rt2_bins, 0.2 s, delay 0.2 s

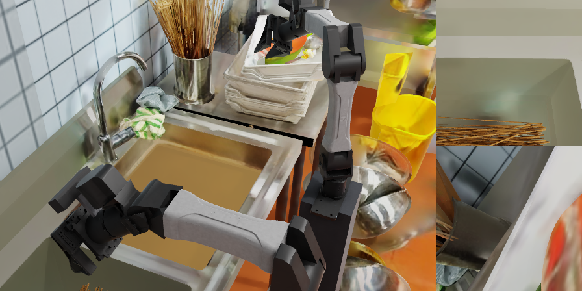R 338 -614 471, 80 -21 -56, -56 -60 -57, 48. L 338 311 497, 76 1 -65, 2 -100 0, 72. Camera -166 816 1287, 33 -71 -62, -91 -42 0

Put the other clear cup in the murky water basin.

0 128 128 127 128 128 128 89 128 128 128 128 128 128 3
